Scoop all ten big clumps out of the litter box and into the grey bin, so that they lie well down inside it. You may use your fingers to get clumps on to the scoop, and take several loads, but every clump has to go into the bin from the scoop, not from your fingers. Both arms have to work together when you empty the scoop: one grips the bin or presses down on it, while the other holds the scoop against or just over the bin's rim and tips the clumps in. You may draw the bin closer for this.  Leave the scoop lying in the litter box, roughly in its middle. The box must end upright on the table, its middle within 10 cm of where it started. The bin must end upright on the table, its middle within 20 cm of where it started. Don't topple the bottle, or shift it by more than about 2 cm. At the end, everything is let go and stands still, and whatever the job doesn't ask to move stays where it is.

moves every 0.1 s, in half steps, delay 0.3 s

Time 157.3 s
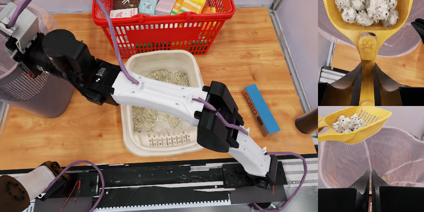C567 R409594326408486538538501593000 L393588306483574565596499527018

R497546486495498484500 L498496504
R497546488495498484500 L498496504
R497546488495498484500 L496496504
R497546488495498484500 L498496504
R497546486495498484500 L498496504
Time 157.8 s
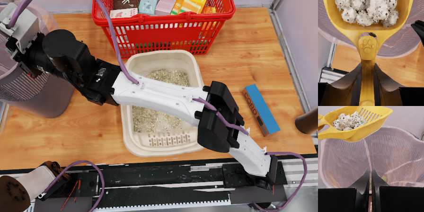C567 R409594326408487538538501593000 L393588306482573566596499528018

R497546488495498484500 L498496504
R497544488495498484500 L496496504
R497544490495498484500 L498496504
R497544490495498484500 L498496504
R497544490495498484500 L498496504
R497546490495498484500 L498498506504498492490
R497548490495498484500 L497500510505496484490
R497548490495498486500 L503506518508494470490
R495548490495498486500 L505512524508492456490
R494548492495498486500 L510514529511492447490
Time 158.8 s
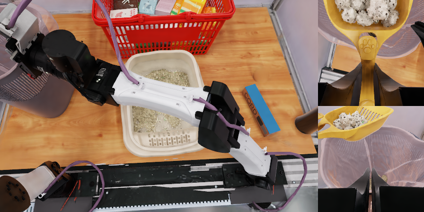C567 R409594325408487537538501593000 L393588306483573566596497528018

R494548494495498486500 L514514529511492443490
R494548494495498486500 L523514527513492439490
R494548494495498486500 L527514527514492437490
R494548494495498486500 L529512526513486439490
R494548494495498486500 L526504529515482441490
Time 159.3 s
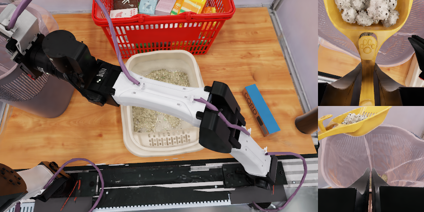C567 R409595325408488537538501593000 L391590310493572569591476534018

R494546494495498488500 L524498531517476445490
R494546494495498488500 L518492533521472447490
R494546494495498488500 L516486531523468451490
R494546494495498488500 L516480529525468453490
R494546494495498488500 L516476531525468453490
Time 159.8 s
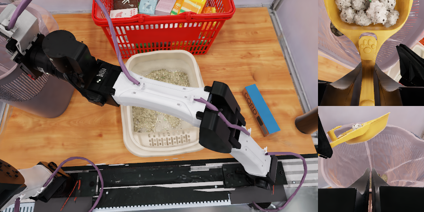C567 R409595325408488537538500593000 L394595315508568573571445544018

R494546494495498488500 L514476531525468453490
R492546496495498488500 L510476531527470453490
R492546496495498488500 L507476526531472454490
R492546496495498488500 L505470522537474454490
R492546496495498488500 L503466520540478456490
